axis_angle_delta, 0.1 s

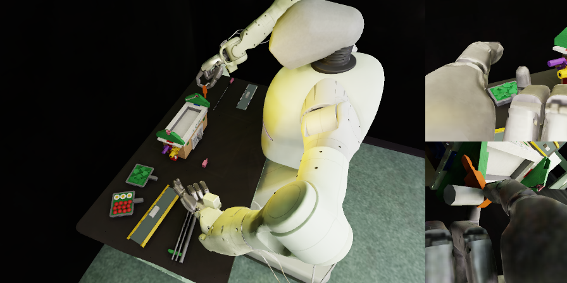R 484 -134 224, 3 61 -79, -98 16 8, 13, tips -28 -86 195, -26 -104 195, -15 -76 100, 4 -80 92, 22 -87 79. L 395 364 191, 82 -37 44, 12 -64 -76, 30, tips -34 85 195, -32 122 194, -12 79 98, 5 80 91, 24 86 80. Camera 148 690 863, 22 -61 -76, -94 -34 0

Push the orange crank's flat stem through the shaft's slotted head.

right position: 0.1 0.0 -0.8; rotation: -0.71 -0.63 0.31 1.7; gripper: 0.0; thumb: 0.0 0.0 0.0; little: 0.0 0.0 0.0
left position: 0.0 0.0 0.0; rotation: -0.41 -0.08 0.91 0.1; gripper: 3.1; thumb: 0.0 0.0 0.0; index: 0.0 0.0 0.0; middle: 0.0 0.0 0.0; ring: 0.0 0.0 0.0
